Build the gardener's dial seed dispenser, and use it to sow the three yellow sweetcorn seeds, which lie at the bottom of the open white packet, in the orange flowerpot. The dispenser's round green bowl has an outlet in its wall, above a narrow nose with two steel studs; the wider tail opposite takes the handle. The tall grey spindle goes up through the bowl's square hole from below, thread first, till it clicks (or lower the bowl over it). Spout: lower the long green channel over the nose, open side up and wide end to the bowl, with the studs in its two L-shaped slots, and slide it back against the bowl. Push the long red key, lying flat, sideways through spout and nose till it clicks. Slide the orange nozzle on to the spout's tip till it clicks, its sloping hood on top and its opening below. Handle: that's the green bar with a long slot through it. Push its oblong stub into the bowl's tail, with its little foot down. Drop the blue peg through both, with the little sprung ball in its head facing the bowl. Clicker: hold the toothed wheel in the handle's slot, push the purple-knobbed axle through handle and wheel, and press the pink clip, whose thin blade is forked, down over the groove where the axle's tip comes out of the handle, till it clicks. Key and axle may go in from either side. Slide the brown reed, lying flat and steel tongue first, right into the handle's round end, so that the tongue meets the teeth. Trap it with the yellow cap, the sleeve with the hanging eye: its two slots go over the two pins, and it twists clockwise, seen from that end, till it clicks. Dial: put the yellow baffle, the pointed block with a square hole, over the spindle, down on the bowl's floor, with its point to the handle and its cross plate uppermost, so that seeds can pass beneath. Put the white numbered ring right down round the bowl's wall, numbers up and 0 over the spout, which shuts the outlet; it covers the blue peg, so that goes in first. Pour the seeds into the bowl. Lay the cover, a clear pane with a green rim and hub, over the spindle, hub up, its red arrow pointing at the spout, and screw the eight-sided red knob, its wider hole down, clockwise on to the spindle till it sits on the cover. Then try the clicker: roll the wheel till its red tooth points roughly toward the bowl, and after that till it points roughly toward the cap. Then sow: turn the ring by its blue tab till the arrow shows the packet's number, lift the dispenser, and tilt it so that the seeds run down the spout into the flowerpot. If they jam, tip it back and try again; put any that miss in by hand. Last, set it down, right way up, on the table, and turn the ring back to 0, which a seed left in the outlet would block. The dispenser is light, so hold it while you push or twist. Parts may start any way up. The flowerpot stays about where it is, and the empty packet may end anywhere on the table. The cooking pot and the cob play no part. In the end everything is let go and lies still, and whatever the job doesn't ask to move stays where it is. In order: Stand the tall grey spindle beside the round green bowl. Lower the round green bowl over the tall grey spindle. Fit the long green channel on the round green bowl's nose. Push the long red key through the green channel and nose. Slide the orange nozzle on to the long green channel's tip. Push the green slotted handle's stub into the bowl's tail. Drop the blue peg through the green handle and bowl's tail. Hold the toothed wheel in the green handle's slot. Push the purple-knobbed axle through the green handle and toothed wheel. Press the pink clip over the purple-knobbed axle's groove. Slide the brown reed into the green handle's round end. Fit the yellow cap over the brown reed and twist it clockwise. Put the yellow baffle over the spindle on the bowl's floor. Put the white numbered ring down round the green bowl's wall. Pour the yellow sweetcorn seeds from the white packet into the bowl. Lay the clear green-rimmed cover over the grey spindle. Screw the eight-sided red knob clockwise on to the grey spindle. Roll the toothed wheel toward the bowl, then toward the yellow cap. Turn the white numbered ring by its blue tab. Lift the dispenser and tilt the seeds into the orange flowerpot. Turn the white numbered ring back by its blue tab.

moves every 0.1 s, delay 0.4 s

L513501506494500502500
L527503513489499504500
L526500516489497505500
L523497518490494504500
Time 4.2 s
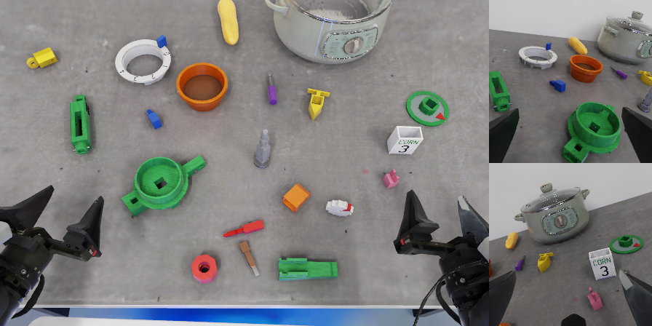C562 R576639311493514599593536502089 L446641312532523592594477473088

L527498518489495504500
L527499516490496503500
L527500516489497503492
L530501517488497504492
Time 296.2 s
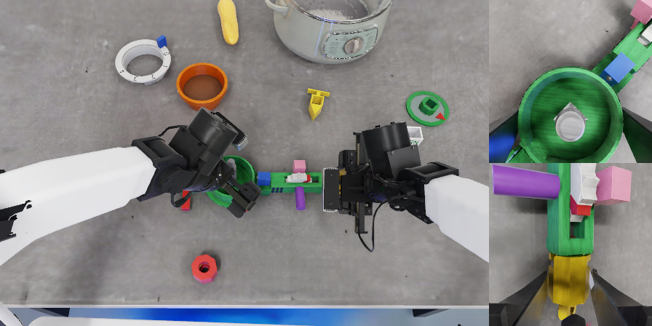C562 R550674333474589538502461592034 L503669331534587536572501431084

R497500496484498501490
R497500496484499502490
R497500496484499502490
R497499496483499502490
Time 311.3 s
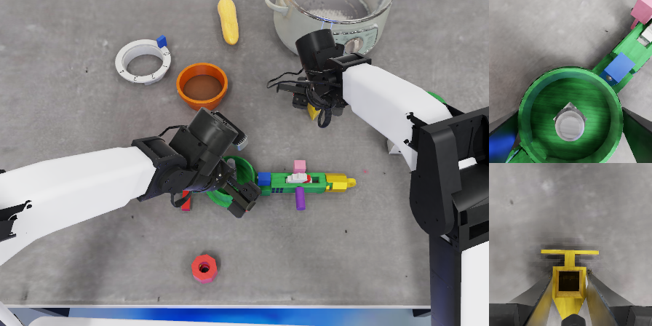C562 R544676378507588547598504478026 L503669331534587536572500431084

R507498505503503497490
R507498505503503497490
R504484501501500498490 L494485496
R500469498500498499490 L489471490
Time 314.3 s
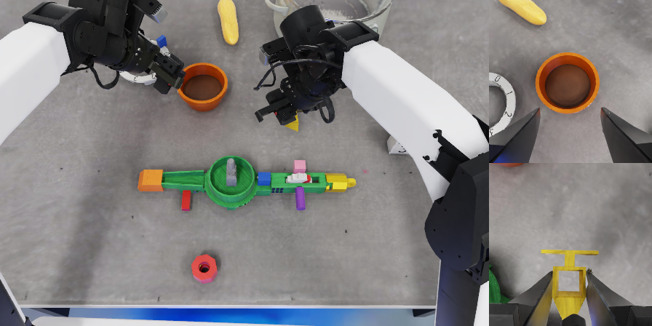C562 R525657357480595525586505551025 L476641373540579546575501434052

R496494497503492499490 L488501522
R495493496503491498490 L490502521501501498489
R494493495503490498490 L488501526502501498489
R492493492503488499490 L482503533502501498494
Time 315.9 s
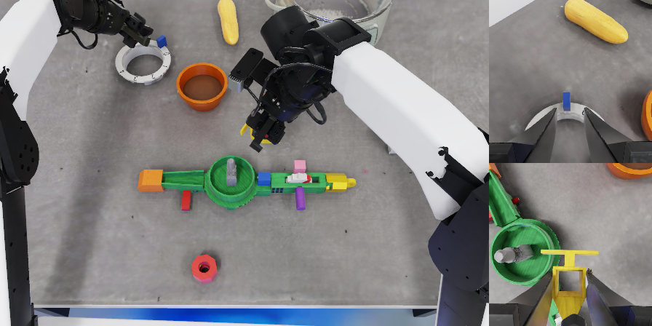C562 R512649344465593510548509587025 L459655406545572553575501434023

R485491484505480503490
R492494492505488501490
R493495494505489502490
R492497494505489502490
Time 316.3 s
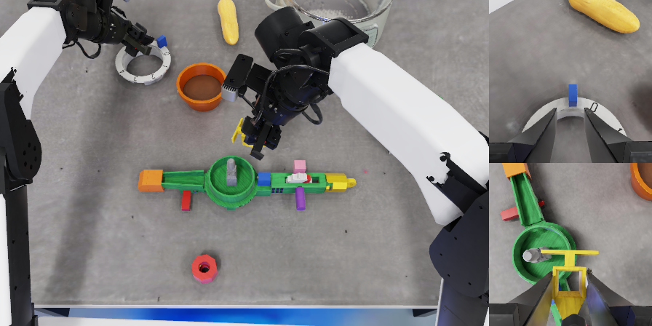C562 R509647340460592506535509593025 L458660408545572553576501435023

R491497492505488502490
R495498496504493501490
R498503500504496500490
R499507502504498500490
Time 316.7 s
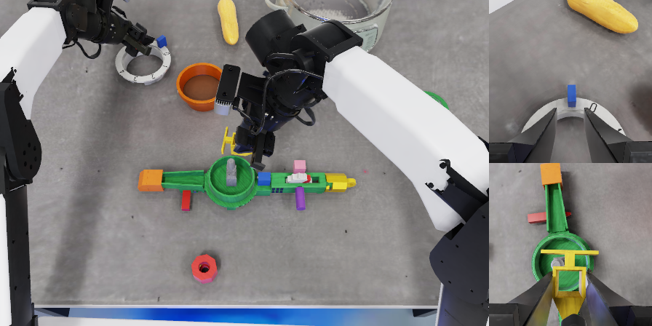C562 R504645335456590500516508598025 L458660408546572553575501434023

R498508502504498500490
R498506503504498500490
R498506503504498500490
R498507502503498500490
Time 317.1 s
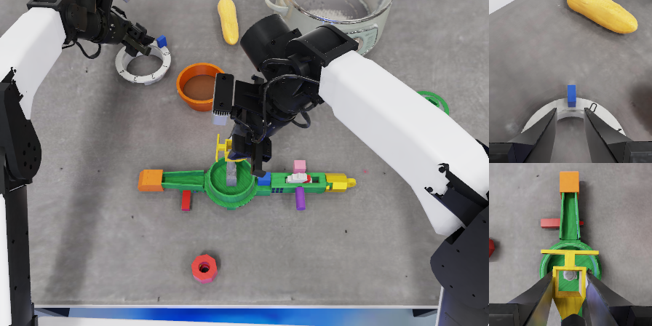C562 R501645332453588496504507600025 L458660408546571553575501434023

R499504503503499500490
R500501504503500500490
R500501505503500499490
R501500505503500499490
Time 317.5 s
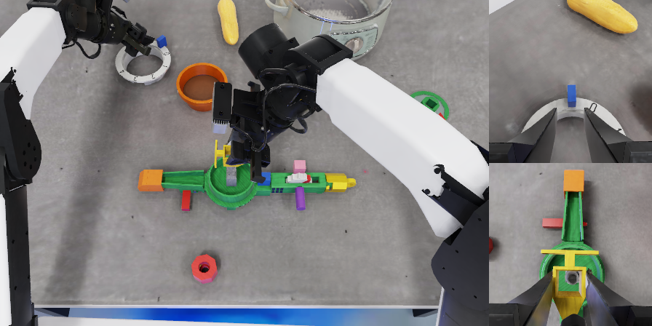C562 R500647331452588495501506600025 L458660408546571553575501434023

R501501505503500499490
R501501504503501499490
R501501504503501499490
R501501504503501499490
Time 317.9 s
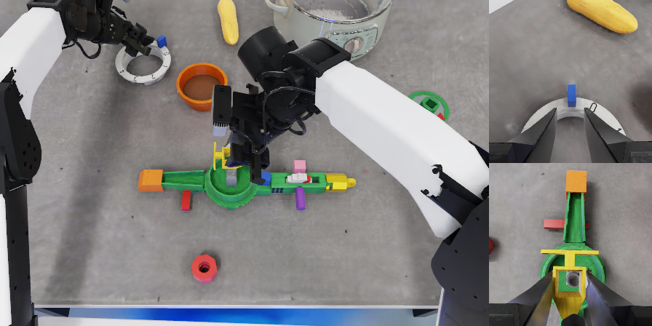C562 R500648331451587495499506600025 L458660408546571553575500434023

R501500505503501499490
R501500505503501499490
R501500505503501498490
R501500505503501498490
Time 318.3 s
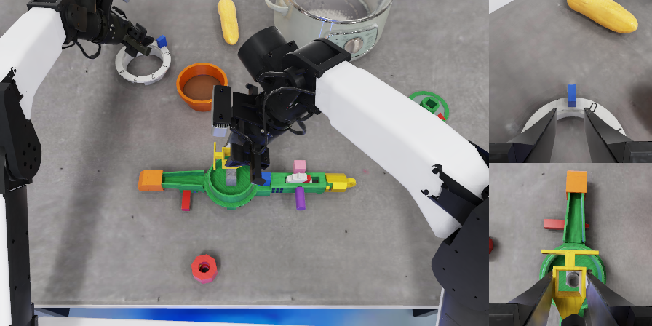C562 R500648331451587495499505600025 L458660408546571553575500434023

R502501505503501498490
R502502504502501498490
R502502504502501498490
R502502505503501498490
R501502505503502499490
R501502505503502499490
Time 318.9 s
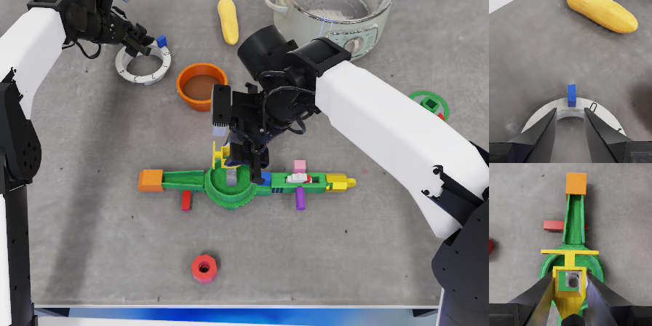C562 R500647331451587495499505600025 L458660408546571553575500434023

R501502505503502499490
R501500505503502499490
R502500505503502499490
R502500505503502499490
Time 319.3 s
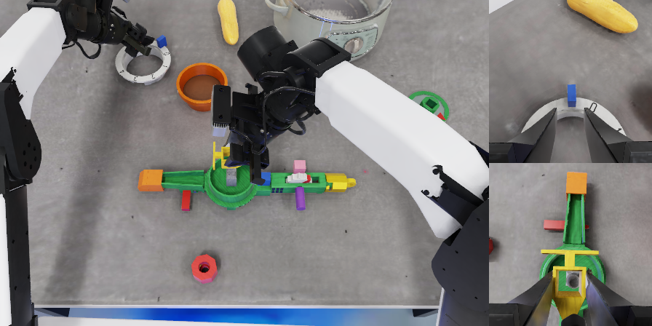C562 R500648330451587495499505600025 L458660408546571553575500434023

R501501505503501498490
R501501505503501498490
R501501505502501498490
R502502505502502498490
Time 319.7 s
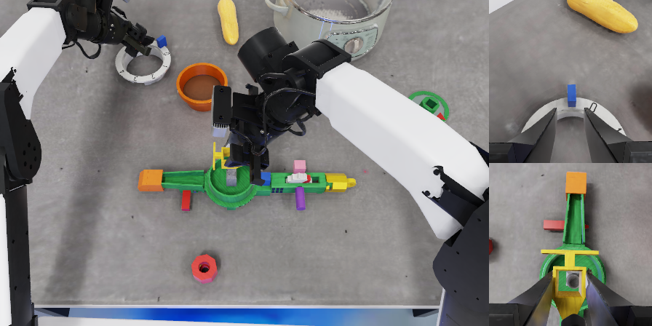C562 R500648330451587495499505600025 L458660408546571553575500434023

R502502505502502498490
R502502505503501498490
R502502505503501498490
R502502505503501498490
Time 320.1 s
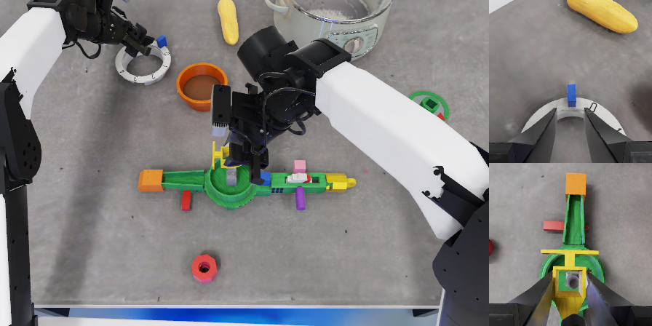C562 R499648331451587495499505600025 L458660408546571553575500434023

R503502505503501498490
R502502505503501498490
R503503507504502498490
R505504510505503497490
R504503510505503497490
R503502509505502497490
R502500505502501499490
R501499502501500500490
hold
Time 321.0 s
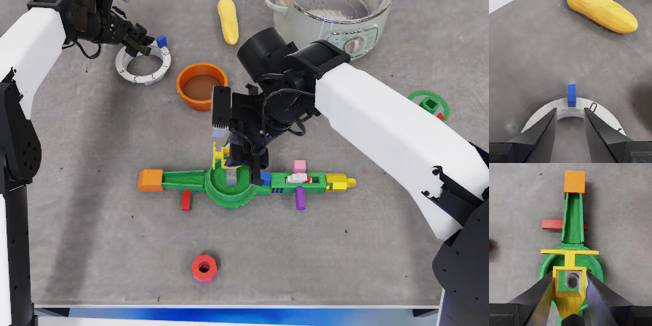C562 R500648331451587496500505600025 L458660408546571553575500434023

R501500503
R502500504
R502500504502501498490
R501501504502501499490
